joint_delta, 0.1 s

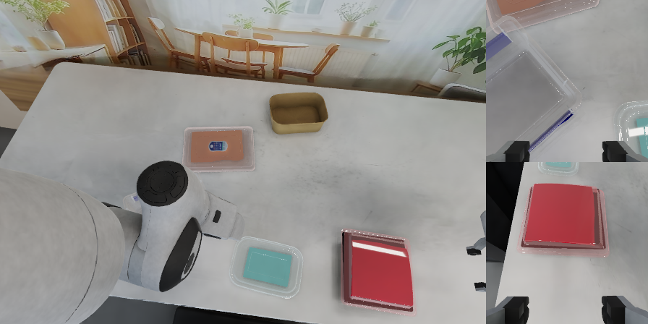R joints -50 0 11 -148 23 132 -104, 327 -435 149, 1 37 -93, 100 4 2, 54. L joints 7 -4 -27 -169 -13 174 46, 342 121 110, 14 -4 -99, -14 -99 2, 53. Camera 137 2 768, 49 7 -87, 16 -99 1

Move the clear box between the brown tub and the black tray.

R491498490529467465522501 L549459511473514459453501
